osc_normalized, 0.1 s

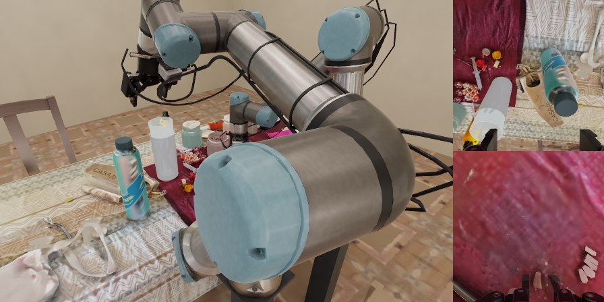R 401 -60 29, -1 0 -100, 74 67 0, 24. L 371 314 425, 47 -1 -88, -3 100 -2, 87. Camera -324 626 688, 66 -56 -50, -65 -76 0

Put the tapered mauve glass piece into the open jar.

[0.000, 0.000, -0.006, 0.000, -0.001, 0.010, 0.47, 0.000, 0.000, 0.000, 0.000, 0.000, 0.000, -1.00]
